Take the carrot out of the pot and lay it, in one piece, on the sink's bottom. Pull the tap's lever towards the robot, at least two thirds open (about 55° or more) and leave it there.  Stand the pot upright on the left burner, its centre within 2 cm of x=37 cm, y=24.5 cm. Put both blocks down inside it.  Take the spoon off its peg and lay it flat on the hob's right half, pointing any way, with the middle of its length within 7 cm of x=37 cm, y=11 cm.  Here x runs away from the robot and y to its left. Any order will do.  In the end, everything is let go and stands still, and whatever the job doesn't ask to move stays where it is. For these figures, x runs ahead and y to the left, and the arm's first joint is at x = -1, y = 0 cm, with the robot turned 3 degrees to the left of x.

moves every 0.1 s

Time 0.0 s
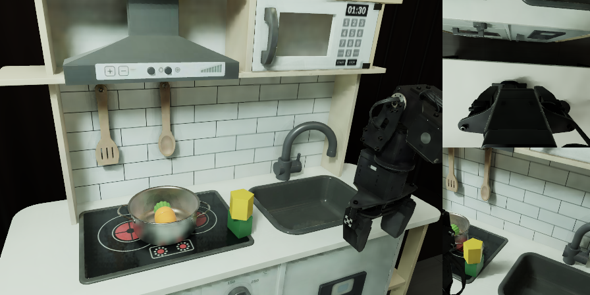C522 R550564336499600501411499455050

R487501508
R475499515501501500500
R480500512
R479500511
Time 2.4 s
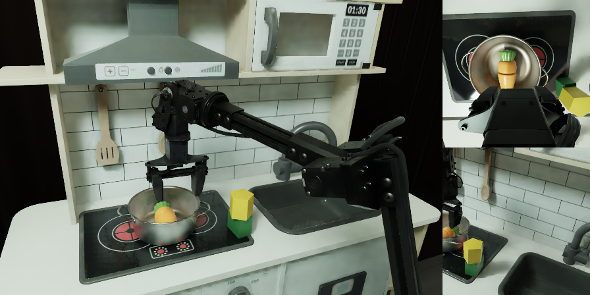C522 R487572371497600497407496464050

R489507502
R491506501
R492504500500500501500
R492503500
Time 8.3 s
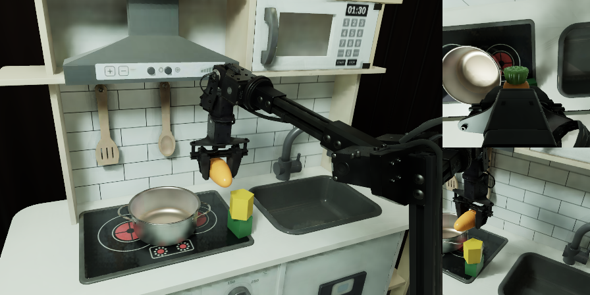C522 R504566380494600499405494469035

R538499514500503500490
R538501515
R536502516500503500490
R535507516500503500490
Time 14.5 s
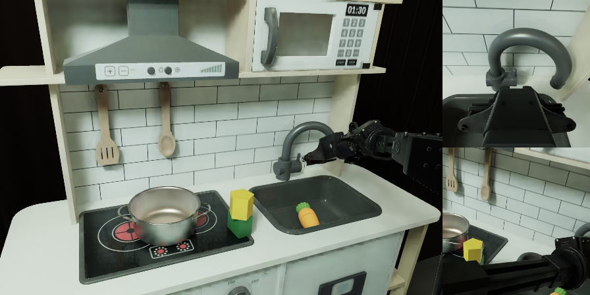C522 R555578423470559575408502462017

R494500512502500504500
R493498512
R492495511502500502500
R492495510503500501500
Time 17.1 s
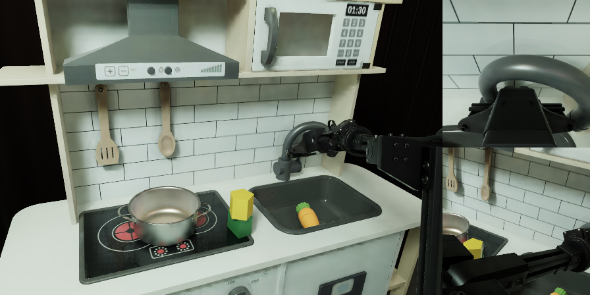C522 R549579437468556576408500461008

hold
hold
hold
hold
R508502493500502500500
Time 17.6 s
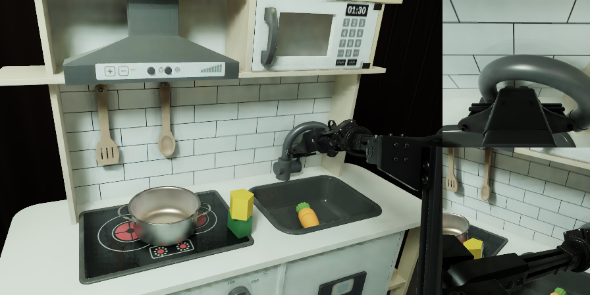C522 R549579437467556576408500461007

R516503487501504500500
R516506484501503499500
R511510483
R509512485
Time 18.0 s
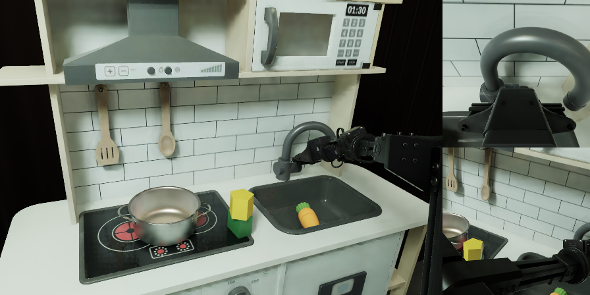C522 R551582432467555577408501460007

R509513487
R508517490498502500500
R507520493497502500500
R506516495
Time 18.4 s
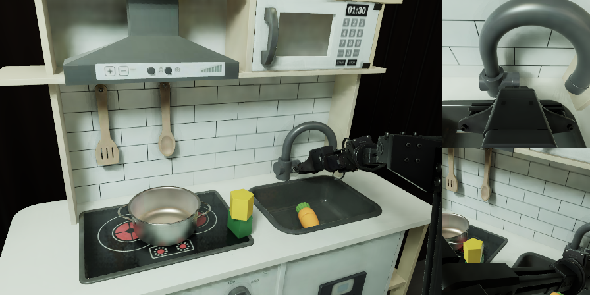C522 R552586429467555577408501460007

R505512496
R505510496498502500511
R506509497498502500511
R505506499499502500506
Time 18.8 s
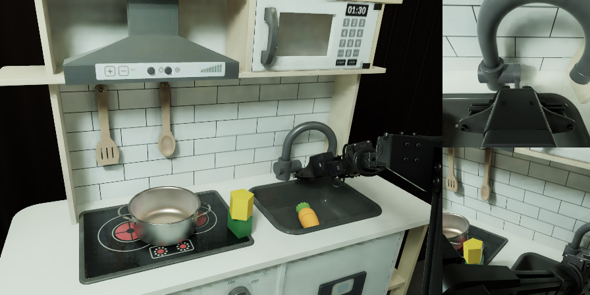C522 R552589428467556576408500460017

R504501499
R505501499
R505501499
R505492491499501501500
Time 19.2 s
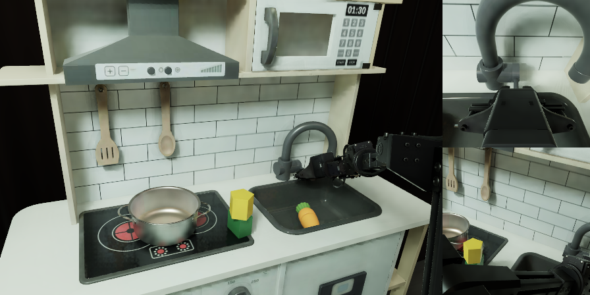C522 R553590428468557576408500461017

R505483483499499501500
R505469480498498498500
R505457480497498496500
R500457483496497495500
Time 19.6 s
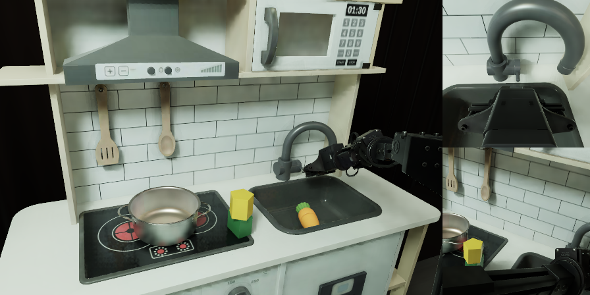C522 R554582420468564570408498460017

R495460486494497495500
R495474492497498496500
R496487498502498498500
R498495499
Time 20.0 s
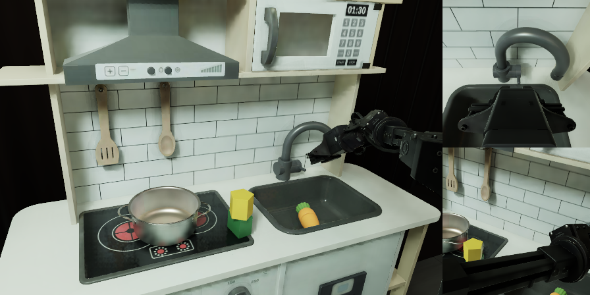C522 R555574417470567568408499460017

R497495499
R498496499
R497496499
R497496499
R498498499
R499498500
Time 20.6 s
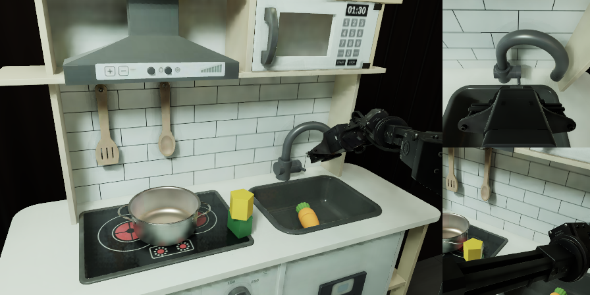C522 R555573417470567568408499460017

hold
hold
hold
R489501491497497498510
R478503482495494495510
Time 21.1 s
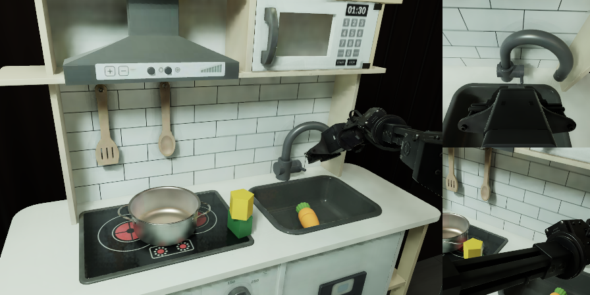C522 R552573415469569566410501457024

R470500478495492494506
R467498477494492494500
R471498480495493494500
R470495481497492494500
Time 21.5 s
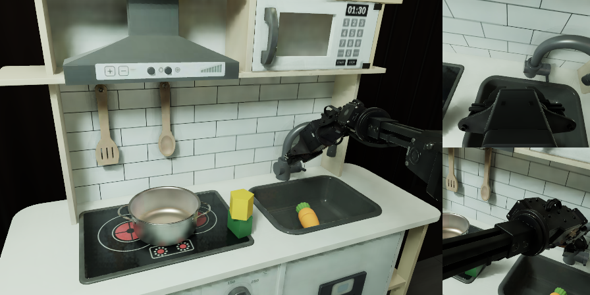C522 R540571408469575558415505448027

R470495481496492494500
R471494482497492495500
R470495481497492495500
R470497479495493494500
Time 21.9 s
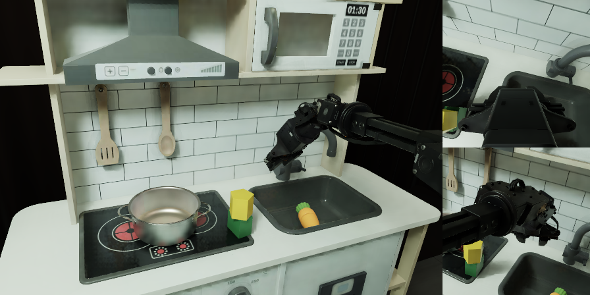C522 R529570400469582549421507439027

R471497481496492494500
R470499482496492494500
R469502481495492494500
R469503482495492494500
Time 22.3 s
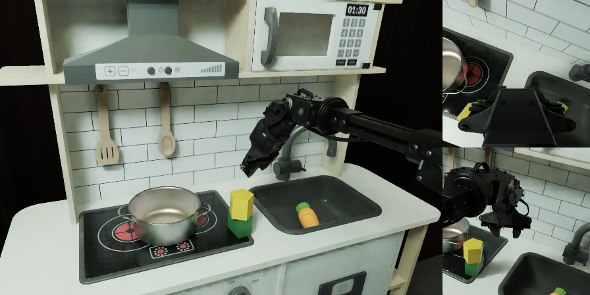C522 R517569392471587540429509430027

R469502482495492494500
R469502481495492493500
R471504482495493494500
R469504482495492494500
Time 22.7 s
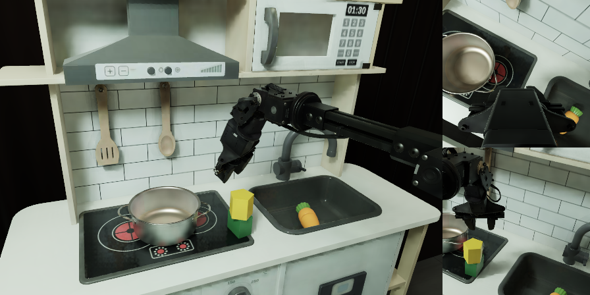C522 R506568384474591532437509423027

R469504481495492493500
R470505482496492494500
R470506481496492494500
R469507481495492493500
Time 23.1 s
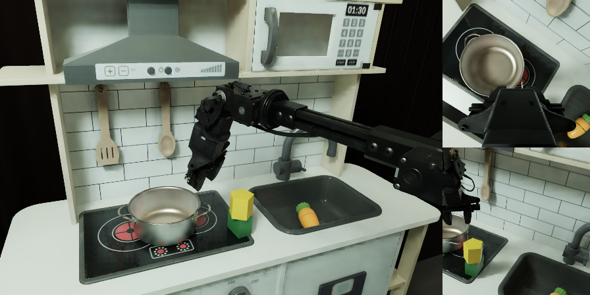C522 R494568377478595524447509416027

R470506482495492493500
R471508482495493493500
R472507483496494493500
R475507485496494494500
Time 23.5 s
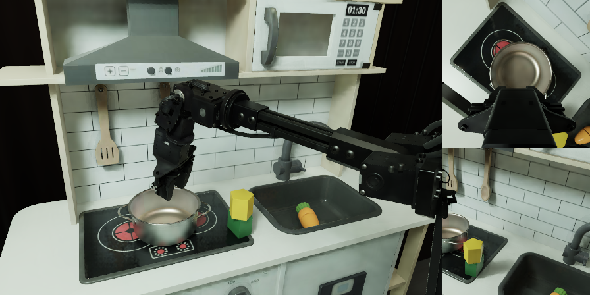C522 R483568370484597516456507410027

R481507489497495495500
R486510493497497496500
R489512494498498497500
R491512495498499498500
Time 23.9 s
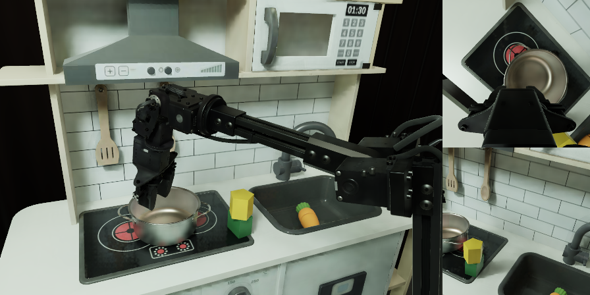C522 R478570366487598512461506408027

R493510496498499498500
R494509497
R494509497498499499500
R494509497
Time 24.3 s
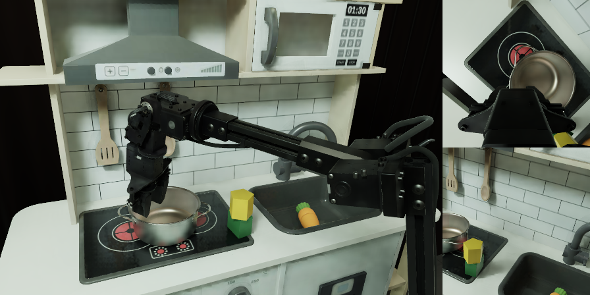C522 R476573365488599511462506408027

R494509498499499499500
R495507498
R496506499
R498504500
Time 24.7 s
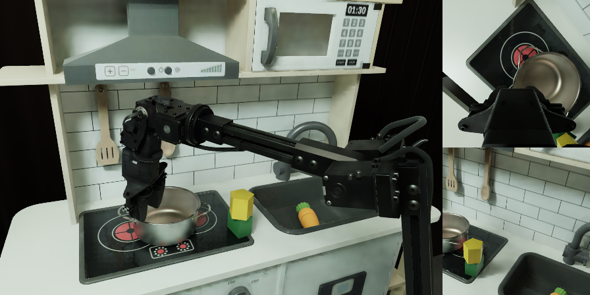C522 R475574364489599510463505407027

R498504501
R498504501
R499503501
R499502501
hold
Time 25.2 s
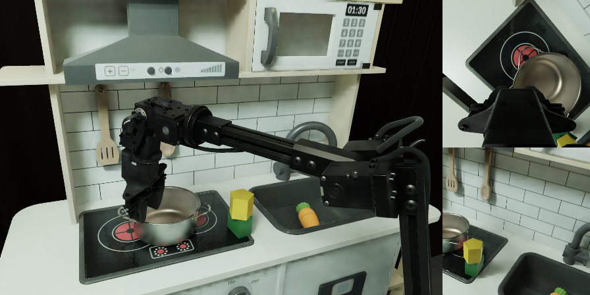C522 R475574364490599510463505407027

hold
hold
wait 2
R500509501501500500500
R500518501502500501500
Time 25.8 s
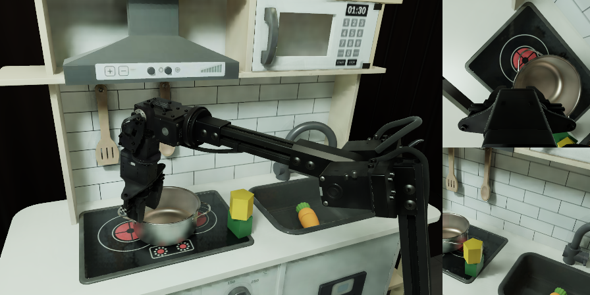C522 R474576365488599511463506407027

R500522500
R501520499500499499500
R501514499
R501510499
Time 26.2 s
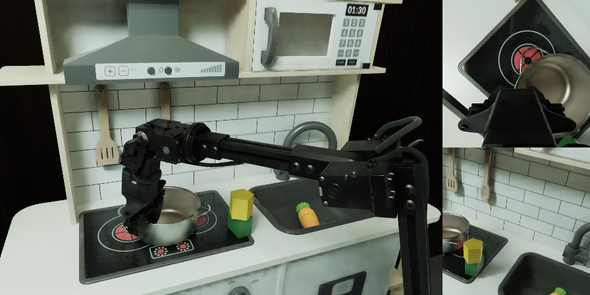C522 R474582365487599511463506407027

R501506499500500499472
R501504499500500499472
R501503499500500499487
R501504499499499499494
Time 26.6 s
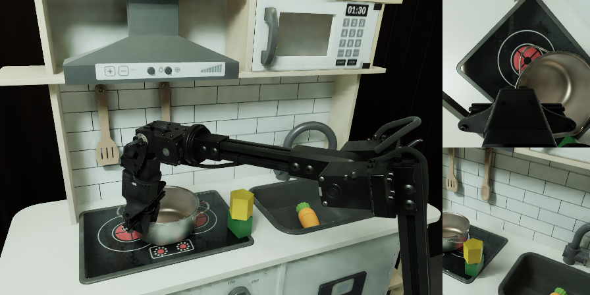C522 R474582365487599512462506408006

R501504499499499499494
R501503499500500499494
R502492499
R502480498500498500494
R501476499
R500477500
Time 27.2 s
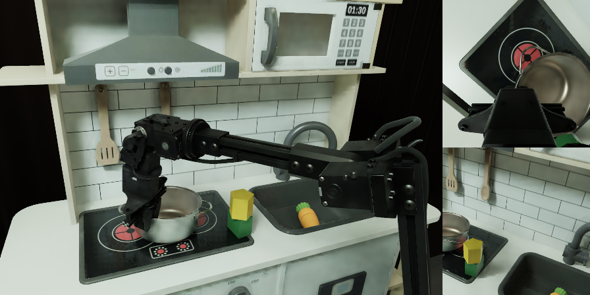C522 R475580364490599510462506407006

R499484500
R499490501
R500493501
R500493500
R500493500
R499493500
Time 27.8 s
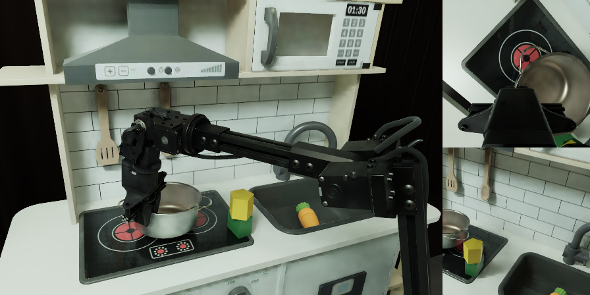C522 R475578364490599510463506407006

R500494500
R501496501
R500497500
R500497500
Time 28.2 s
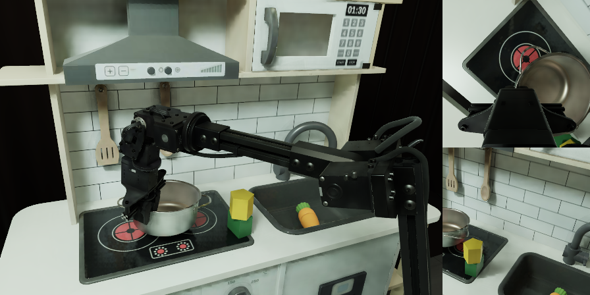C522 R474577365490599510463506407006

R500498500
hold
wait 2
R488503499500501499495
R476506497
